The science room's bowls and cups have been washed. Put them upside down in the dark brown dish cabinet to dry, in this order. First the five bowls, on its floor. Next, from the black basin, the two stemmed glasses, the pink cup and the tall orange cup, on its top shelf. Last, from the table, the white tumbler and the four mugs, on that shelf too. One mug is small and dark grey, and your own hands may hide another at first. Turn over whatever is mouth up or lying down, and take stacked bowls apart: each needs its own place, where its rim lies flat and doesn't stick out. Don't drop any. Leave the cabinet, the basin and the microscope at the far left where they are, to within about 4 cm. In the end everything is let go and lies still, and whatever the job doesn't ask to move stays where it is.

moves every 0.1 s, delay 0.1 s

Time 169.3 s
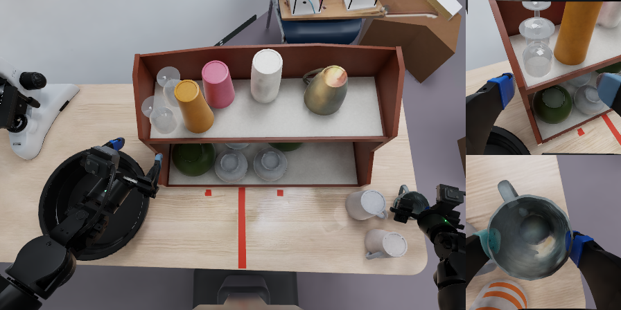C573 R608702272511590541596500473070e581628210 L441639301533540585593500464081e403598216

R501493501
R502486501
R501483500
R506482499
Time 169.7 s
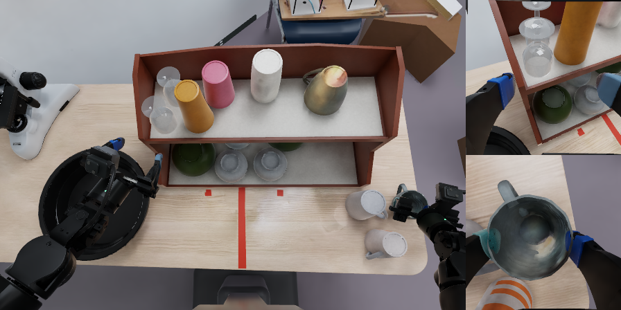C573 R607699273510591541596502473070e582627209 L441639301533540585593500464081e403598216

R504488499
R504494499
R503497499
R502497500
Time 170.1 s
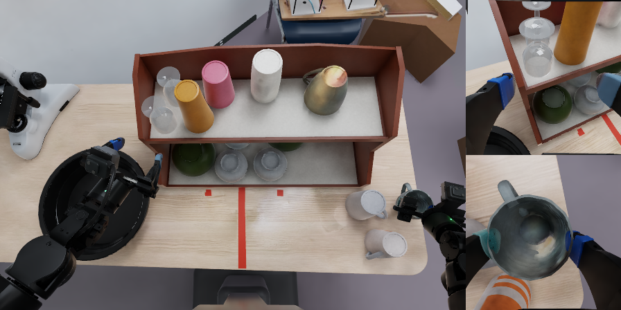C573 R607697272510591540596501473070e583624208 L441639301533540585593500464081e403598216

R502497501
R503497502
R503497501
R502498500
